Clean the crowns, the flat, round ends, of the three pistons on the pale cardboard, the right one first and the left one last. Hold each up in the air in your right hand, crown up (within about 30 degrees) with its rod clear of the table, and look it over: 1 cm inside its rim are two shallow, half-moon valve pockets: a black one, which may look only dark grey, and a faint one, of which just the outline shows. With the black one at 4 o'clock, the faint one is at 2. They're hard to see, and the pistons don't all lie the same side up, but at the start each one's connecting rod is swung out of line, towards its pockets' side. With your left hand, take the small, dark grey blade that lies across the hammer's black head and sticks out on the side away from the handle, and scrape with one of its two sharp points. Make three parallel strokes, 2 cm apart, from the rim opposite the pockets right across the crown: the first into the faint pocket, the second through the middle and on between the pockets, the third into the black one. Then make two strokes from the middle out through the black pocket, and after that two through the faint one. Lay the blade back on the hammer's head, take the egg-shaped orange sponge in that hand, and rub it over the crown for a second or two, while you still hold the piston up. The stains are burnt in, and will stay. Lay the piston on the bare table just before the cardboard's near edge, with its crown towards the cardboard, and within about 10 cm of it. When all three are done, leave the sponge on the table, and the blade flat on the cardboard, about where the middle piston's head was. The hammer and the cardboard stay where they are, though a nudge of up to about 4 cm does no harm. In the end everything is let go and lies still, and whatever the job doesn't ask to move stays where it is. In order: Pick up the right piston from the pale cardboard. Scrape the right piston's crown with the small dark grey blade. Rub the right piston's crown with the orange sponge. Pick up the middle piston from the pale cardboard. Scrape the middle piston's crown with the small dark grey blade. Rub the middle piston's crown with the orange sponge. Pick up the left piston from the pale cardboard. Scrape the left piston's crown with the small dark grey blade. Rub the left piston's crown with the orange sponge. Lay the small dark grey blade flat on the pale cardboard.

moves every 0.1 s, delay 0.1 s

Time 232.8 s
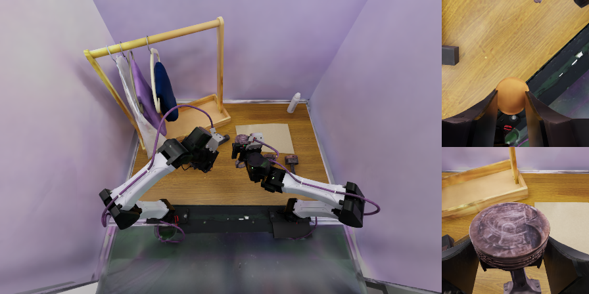C561 R523685357481513597598509518071 L488693330544585529573485433031

R531531498482527485490 L499534501498486504490
R534534496481527484490 L499535502499486504490
R537543492479523484490 L499534501499486504490
R543551488477519483490 L499533502500486503490
R547561484474514483490 L500532502500486503490
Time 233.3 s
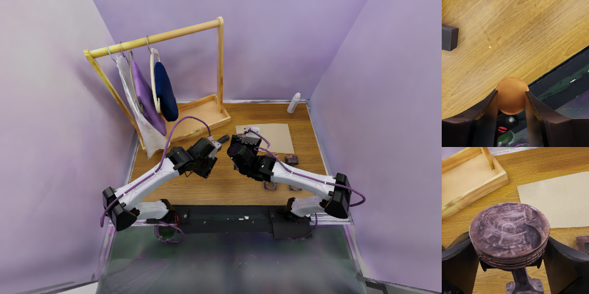C561 R524689359503532595599511493071 L484707329532589532583490444031

R547565481471509484490 L499533502500486503490
R539553482476506485490 L501522502500489502490
R534555481475503487490 L501522502500489502490
R533560481473501487490 L501525502500489503490
R532557482475501486490 L501524501500491503490
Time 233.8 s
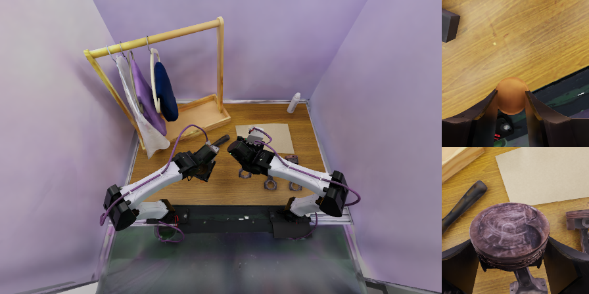C561 R530701358509552585598510484071 L482718329523591535589494456031

R534566484472500484490 L499527500499491504490
R533572485471499484490 L500527501499490504490
R532564483474499483490 L501522501499492504490
R529558481477498484490 L501520500499493504490
R528557484475497485490 L501521501499493503490
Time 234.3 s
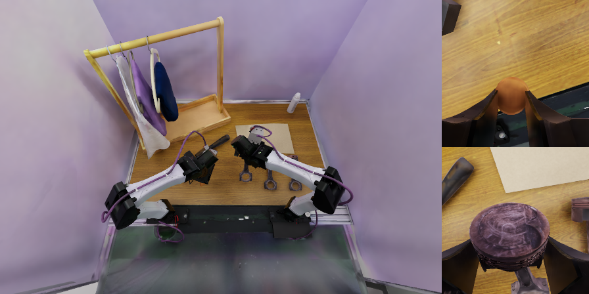C561 R533714360508568573598509481071 L480727328517592535593497464031

R527562487472496487490 L500528500499493504490
R528562487472497486490 L499528499498494504490
R530561486470497486490 L500528500499495504490
R526552482471495488490 L502524501500496502490
R521545481471495490490 L503522501500497502490
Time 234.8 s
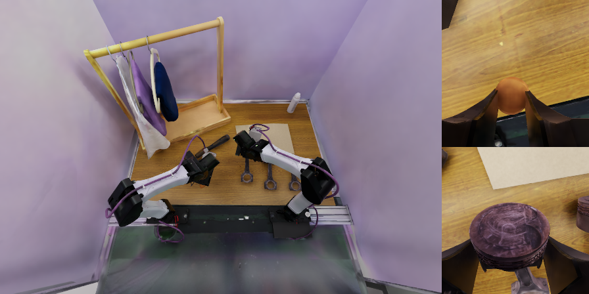C561 R535729365507580559598506480071 L479735328512593535595499469030

R519534480476495490490 L503518501500498502490
R519529478477496491490 L503516501
R522527475478496490490 L503514500
R523528473477496489490 L502515499
R524529471477497489490 L501514499
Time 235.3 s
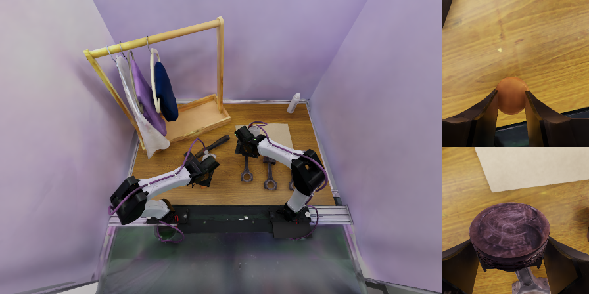C561 R534735369503587550598507483071 L480740329512593536596499470030

R525528469476497488490 L501514499
R525525467478497488490 L501511499
R525524466478497488490 L501512499
R526525465477497488490 L501512499499498502490
R527524465478498488490 L500511498499498503490
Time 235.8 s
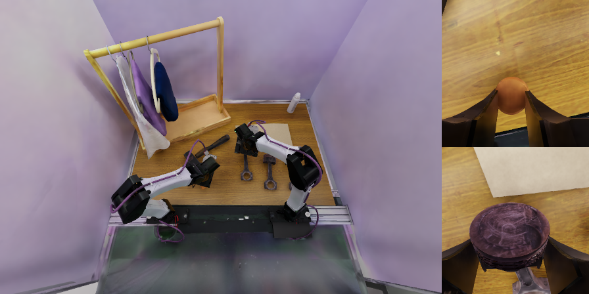C561 R534739371501590545598507484071 L480742329512592536595499470030

R527523464479498487490 L499510498499499503490
R528521463480498487490 L500507498499499503490
R527520463481498487490 L500507498499499503490
R528520463481499487490 L499506498499499503490
R528519463482499487490 L499506497499499503490
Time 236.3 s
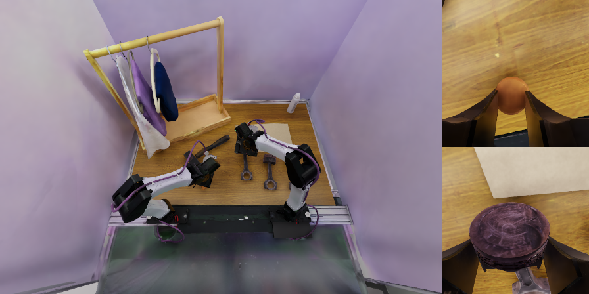C561 R534740371500591542599507485071 L480743329512592536596499471030

R527519463482499487490 L499505498
R526517463482499487490 L499503499
R525515463483499488490
R522511467485499490490
R518505472489499492490
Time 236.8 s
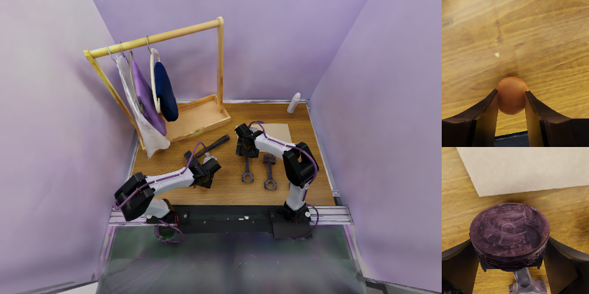C561 R537743368504593535599501485071 L480745328510593536596501472030

R515502477491500494490
R513502480493500495490
R511501483494500495490
R508500486495500497490
R505498491497500498490
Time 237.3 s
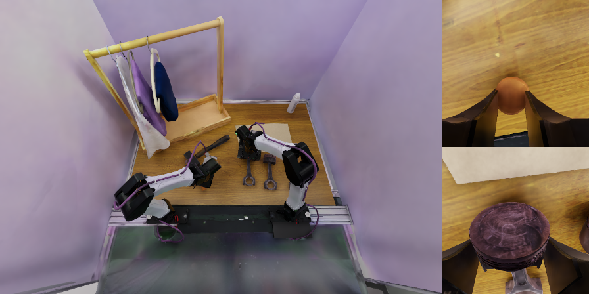C561 R540745364509595528599495485071 L480745329510593536596501472030

R502497496
R500497499
R499497501
R498497502
R498496502
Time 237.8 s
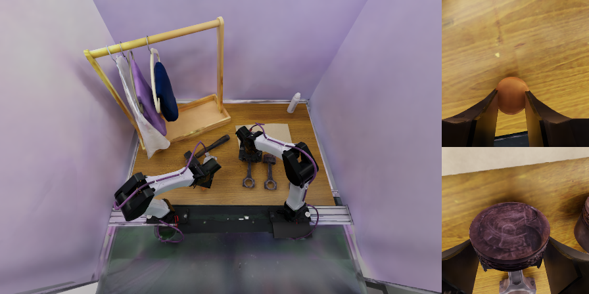C561 R541745361511596525599493485071 L480745329510593536596501472030

R498496502
R498497502
R498497502
R498498502
R499499501
R499500501
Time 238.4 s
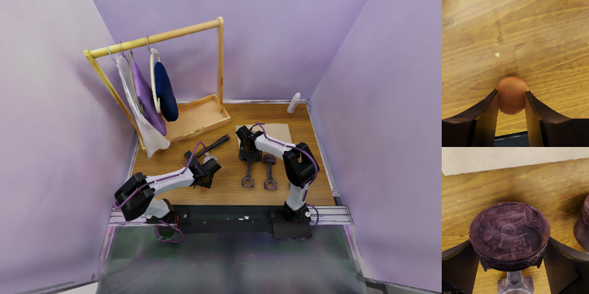C561 R541745362510596526599493485071 L480745329510593536596501472030

hold
hold
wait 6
R499500501501500500515 L500500499500500500532
R499500501501500500515 L500500499500500500532
R499500501501500500515 L500500500500500500530
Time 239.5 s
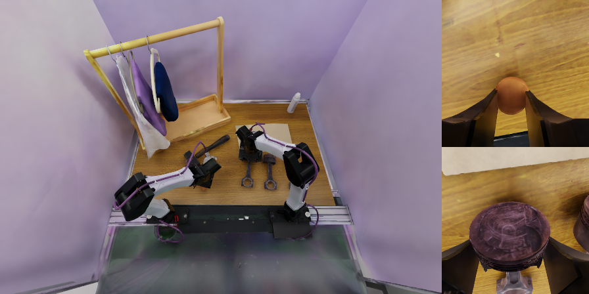C561 R541744362510596527599494485077 L480745329510593536596501472045

R500503500
R501509499
R501510499498500498500
R502510498497500498500
R502509498497500498500
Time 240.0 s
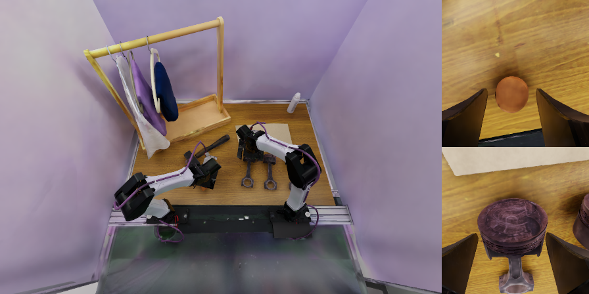C561 R540742362508595529599496485085 L480745329510593536596501472061

R502509498497500498500
R501501497 L500495498
R500493497 L499491496
R498477494 L497479493
R497464490 L497467491
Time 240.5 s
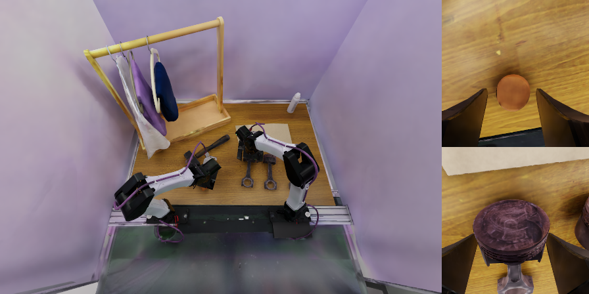C561 R541744361510596526599493486085 L479745327509593535596502471061

R495450490 L496462495504502496479
R495439491503501502500 L495463500506503495479
R497439492504502502500 L491472502506504496484
R507440491504502501500 L487480509508507496500
R515443490504501501500 L485486516510509495500
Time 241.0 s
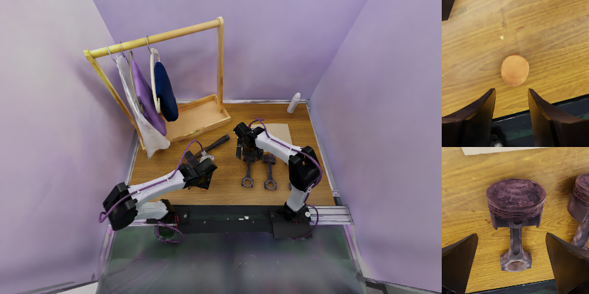C561 R538732359510596527599493487085 L478734325515591539595498468041

R518450490504500500500 L485491518510509495500
R527453491507499501500 L486496519510511494500
R535455494510498501500 L490496521511514492500
R541459495511497501500 L492496523512515491500
R548465493511496500500 L494493524513516490500
